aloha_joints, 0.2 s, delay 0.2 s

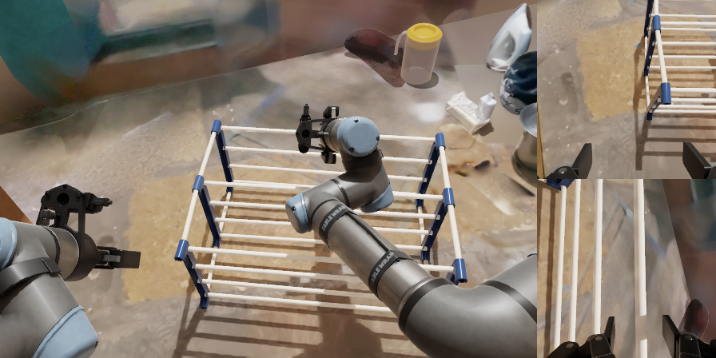R joints -59 -124 -76 -22 79 -66, 840 -21 279, 72 21 -66, 68 -6 73, 50. L joints -46 -53 -110 -85 70 43, 375 359 422, 49 0 -87, -3 -100 -2, 88. Camera 7 -4 1057, 65 11 -75, 7 -99 -8
[-0.794, -0.922, -1.921, -1.488, 1.227, 0.742, 1.00, -1.036, -2.161, -1.333, -0.385, 1.380, -1.155, 0.57]

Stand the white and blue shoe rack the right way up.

[-0.794, -0.922, -1.921, -1.488, 1.227, 0.742, 1.00, -1.039, -2.181, -1.314, -0.383, 1.382, -1.155, 0.57]
